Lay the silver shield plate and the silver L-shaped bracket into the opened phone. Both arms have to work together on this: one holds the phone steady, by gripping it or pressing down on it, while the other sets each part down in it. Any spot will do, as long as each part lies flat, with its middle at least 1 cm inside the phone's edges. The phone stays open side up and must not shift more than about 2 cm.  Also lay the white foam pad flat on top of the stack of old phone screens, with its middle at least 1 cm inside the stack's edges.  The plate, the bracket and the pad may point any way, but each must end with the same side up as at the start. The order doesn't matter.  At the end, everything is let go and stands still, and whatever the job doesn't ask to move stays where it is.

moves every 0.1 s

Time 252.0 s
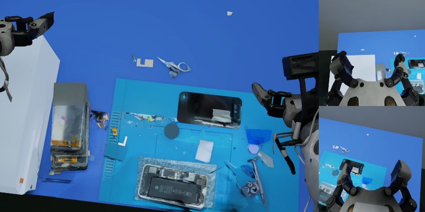C575 R558684312486556582599500516121e579680189 L438655331509562578599499490120e413663223

R494503492499495500460 L510509499497500500460
R489506484499489500460 L520519499493499501460
R484511473499483499460 L536532498489499502460
R480514466498478498460 L546540498486500502460e510492519
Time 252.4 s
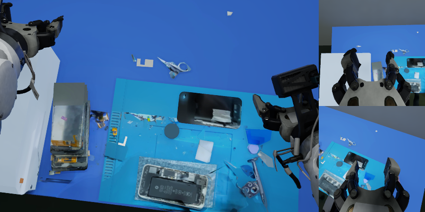C575 R551687304470557577593500536069e584678184 L448664331506571570600499492069e417662227

R477516461497476498460 L552545498484500501468e513490523
R477516461497476498460 L549545498484499503483
R477516460497475498460 L552545498484500502500
R477516461498475498469 L550545498484500503500
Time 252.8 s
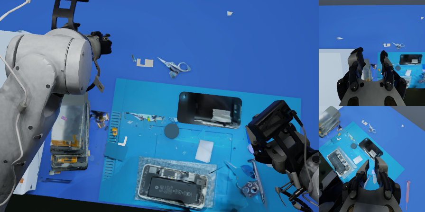C575 R540693287446560559574500568007e593673177 L469683330504586551600499494045e425657237

R477516461498476497486 L547545498485499503500
R476518460498475497500 L547546499485499502500
R475517460498475498500 L540550501487499501500
R475518460498475497500 L533551503489499501500e538485514
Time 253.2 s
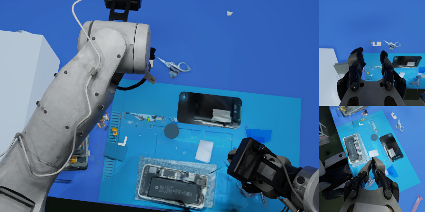C575 R530699270431564535544499590000e601668176 L487703330503594534600499495045e440653244

R472520463499476497500e522488514 L518542503493499501500e524488510
R471523467499478498500e520491520 L504529505498500502500
R477524479499485498500 L500515503
R482521492499493499500 L501505499
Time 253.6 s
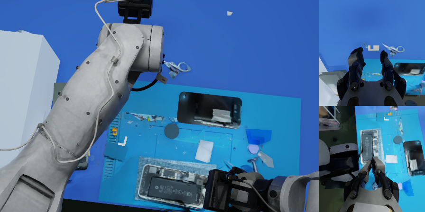C575 R520708259426566515519499598000e606666182 L490714331501595530600500496045e446650246

R490510499e503499509
R496503500e508495506
hold
hold
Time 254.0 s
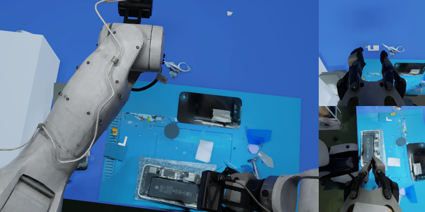C575 R518710259426566514518499598000e606666184 L490713331501595530600500496045e446650246

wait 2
R497507498500500500504 L502508502500499500500
R493513495 L504517504
R493513494e507496505 L502517502
R495511496e512492510 L500513501
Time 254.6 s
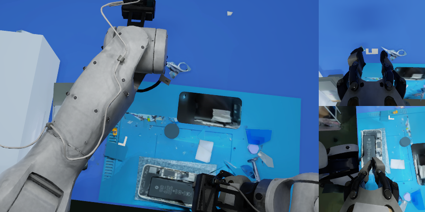C575 R516714258426565514519499598000e607666184 L491719332501595530600500496045e449650247

R501509499 L499509501
R500506499 L499507499
R500503500 L499504500500499500494
R500502500e505496505 L500502499500499500494
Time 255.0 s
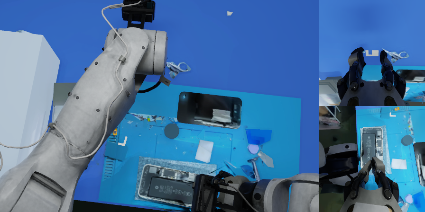C575 R516715258426565514518499598000e608665186 L491721333501595531600500497042e450649247

Re506496505 L500501499499499500488
R501502499 L499501500499500500488
R501502499 L499500500500500500488
R501501499 L499500500500500500488
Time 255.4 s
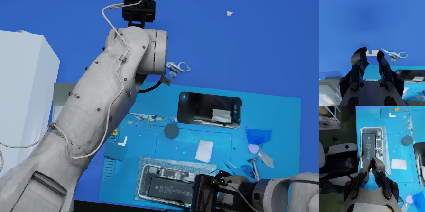C575 R516716258426565514518499598000e610664187 L492721333501595530600500497025e450649247

L499501500500500500488
R501502499 L498501500500500500488
L498501500500500500490
L499501500500500500492
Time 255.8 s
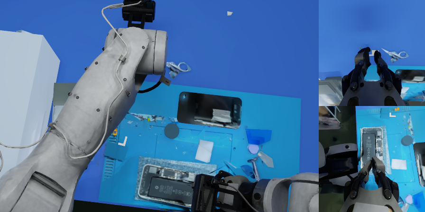C575 R516716258426565514518499598000e610664187 L492721333501595530600500497008e450649247

L499501500500500500494
L499501499500499500495
hold
hold
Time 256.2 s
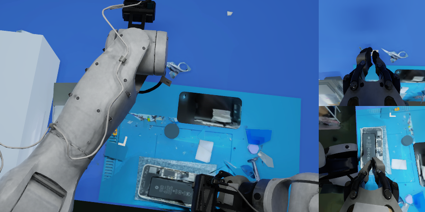C575 R516716258426565514518499598000e610664187 L492721332501595530600500497000e450650246

L498501500
L498492499500500501504
L498483498
L499481497
Re508493507 L499483495
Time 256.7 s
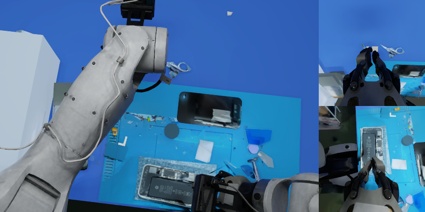C575 R516716258426565514518499598000e610664187 L491715331500595530600500497000e447650247

Re508493507 L499491496e489498503
L500497499e494497503
L497499502
hold
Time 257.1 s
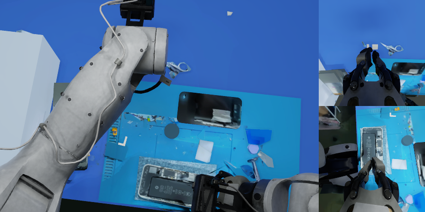C575 R516716258426565514518499598000e612662189 L491713330500595530600501497000e445650247

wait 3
R500502500
R500502500
R500502500e503498503
R500502500e503498503
R501502499
R501502499
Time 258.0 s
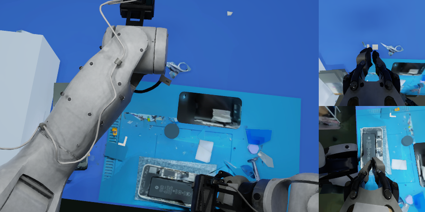C575 R516716258426565514518499598000e612662189 L491713330500595530600501497000e445650247

R501502499
R501502499
R501502499
R501502499
R501502499
R501502499
R501502499
R501502499
R501502499 L500500500500500500540
R501502499 L500500500500500500540
R501502499 L500500500500500500533
R501502499 L500500500500500500514
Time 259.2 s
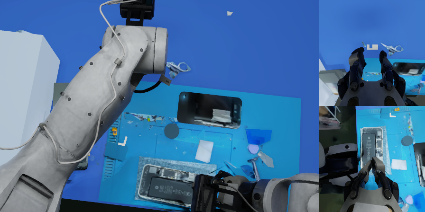C575 R516716258426565514518499598000e612662190 L491713330500595530600501497042e445650247

R501502499
R501502499
R501502499
R501502499
R501502499 L501510503500501500500
R501502499 L501519506500502500500
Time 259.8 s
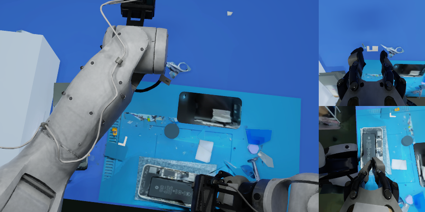C575 R516716258426565514518499598000e612662189 L491716332501595531600501496044e446649247

R501502499 L501519503
R501502499 L500513500
R501502499 L501508499
R501502499 L501507499
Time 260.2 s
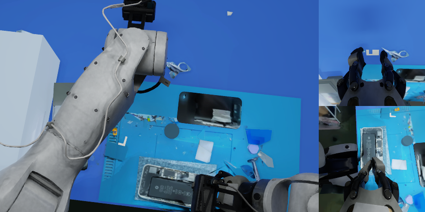C575 R516716258426565514518499598000e612662189 L491720332500595531600501495044e449649247

R501502499 L501505499
R501502499 L500502499
R501502499
R501502499
R501502499
R501502499
R501502499
R501502499
R501502499
R501502499
R501502499
R501502499
R501502499
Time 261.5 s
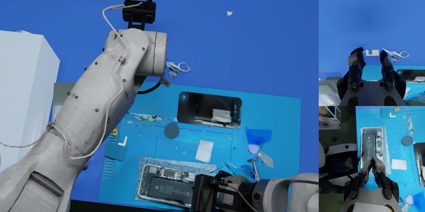C575 R516716258426565514518499598000e612662189 L491721332501595530600501495044e449649247

R501502499 L500502500
R501502499 L500503500
R501502499 L500502500499500500494
R501502499 L500502499499500500494
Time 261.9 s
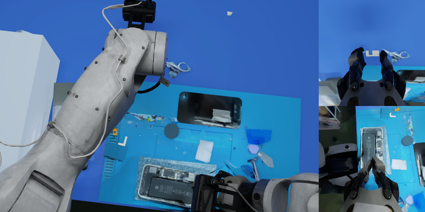C575 R516716258426565514518499598000e612662189 L491721333501595530600501495041e449649247

R501502499 L500502498500500500488
R501502499 L501501499500500500488
R501502499 L500501499500500500488
R501502499 L500501499500500500488
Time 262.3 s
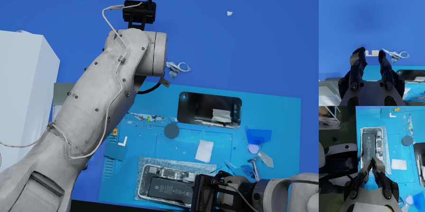C575 R516716258426565514518499598000e612662189 L492722332501595530600500495035e449649247

R501502499 L500501500500500500494
R501502499 L499501500500500500494
R501502499 L499501500500500500494
R501502499 L500501499500500500504
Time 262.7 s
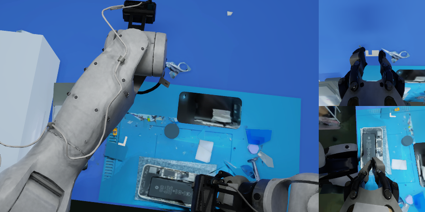C575 R516716258426565514518499598000e612662189 L492721332502595531600500495035e449649247

R501502499
R501502499
R501502499
R501502499
R501502499
R501502499
R501502499
R501502499
R501502499
R501502499
R501502499
R501502499 L499491499
R501502499 L499482498
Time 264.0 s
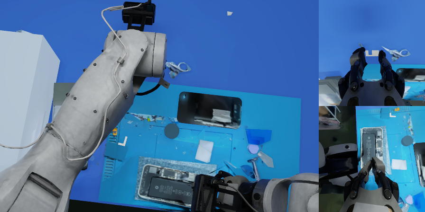C575 R516716258426565514518499598000e612662189 L491720331501596529600500495035e448650247

R501502499 L500476498
R501502499 L501476495
R501502499 L501485497
R501502499 L502493501
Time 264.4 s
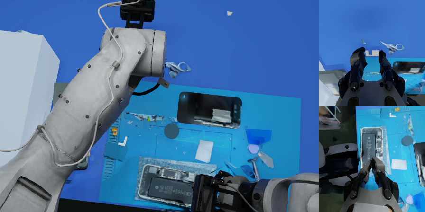C575 R516716258426565514518499598000e612662189 L491714329501595530600500495035e444651246

R501502499 L501497502
R501502499 L501497502
R501502499 L501497502
R501502499 L501497502
R501502499 L501497502
R501502499 L501497502
R501502499 L501498501
R501502499
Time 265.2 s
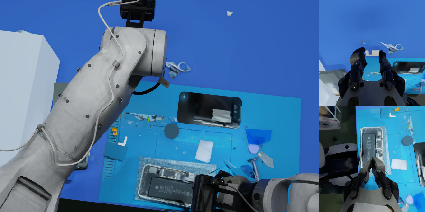C575 R516716258426565514518499598000e612662190 L491713330501595530600500495035e443651246

R501502499
R501502499
R501502499
R501502500 L502499487500503500500
R500502500 L504498474500506500500
L507498456500510500500
R501502500 L509497443500513500500
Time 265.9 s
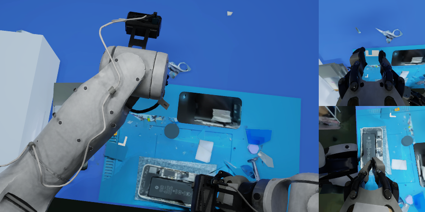C575 R516716258426565514518499598000e612662190 L493712317504595530599500485035e436656241

R501502500e505496505 L511498436500515500500e462511483
Re505495505 L511499435500515500500e464505486
R501502500 L509501435500516501500
R501502500 L511503433499516500500
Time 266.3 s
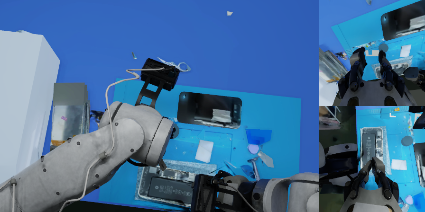C575 R516716258426565514518499598000e614661191 L498711291511595529593500464035e423659234

R501502500 L511504434499515500500
R501502500 L511504435500514500500e480498492
R501502500 L508507447500512500500e483495498
R501502500 L505509461500510501500
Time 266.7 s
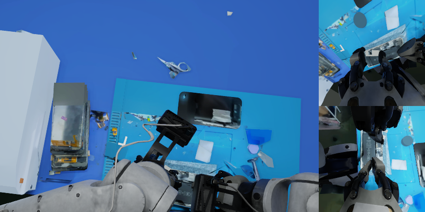C575 R516716258426565514518499598000e614660191 L502713267516595526585500448035e416660230

R501502500e504496504 L502512480500505500500
R501502500e505496505 L501515492
R501502500 L498513498e498497502
R501502500 L498510498e498495506
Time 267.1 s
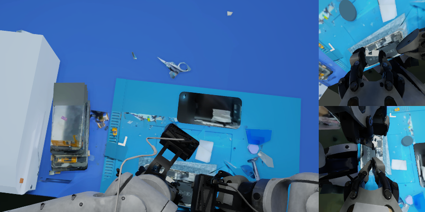C575 R516716258426565514518499598000e615660192 L503718264517595526584500445035e415660229

R501502500 L498505501500500501514
R501502500 L499503500499500501509
R501502500 L499502500499499501505
R501502500 L498502499
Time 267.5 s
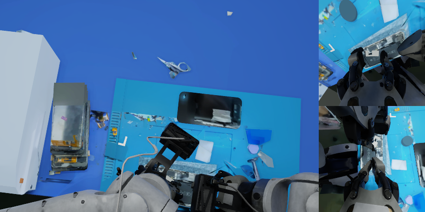C575 R516716258426565514518499598000e615660192 L503718264516595525584500445044e415659230

R501502500 L498502499
R501502500 L499502499
R501502500 L499502499
R501502500 L499502499
R501502500 L499501499
R501502500 L498501499
R501502500 L499501499
R501502500
R501502500 L499501499
R501502500 L499501499
R501502500 L499501499
R501502500
R501502500
R501502500
R501502500
R501502500 L495490503498498501500
R501502500 L491478506496495503500
R501502500 L479476524493488504494
